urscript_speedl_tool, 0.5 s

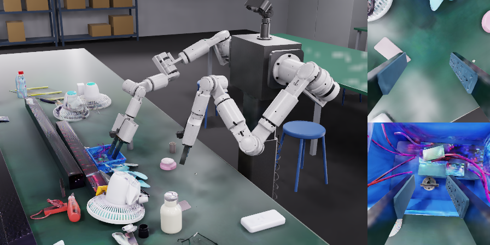R -332 831 1846, -42 88 -22, -49 -1 87, 44. L 2 723 1573, -26 96 5, 18 0 98, 63. Camera 880, 0 34 94, 100 0 0

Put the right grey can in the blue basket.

speedl(in_tool([0.029, 0.000, -0.051, 0.00, 0.00, -0.01]), a=5) # right
rq_move(110) # right
speedl(in_tool([0.000, 0.000, 0.000, 0.00, 0.00, 0.00]), a=5) # left
rq_move(84) # left
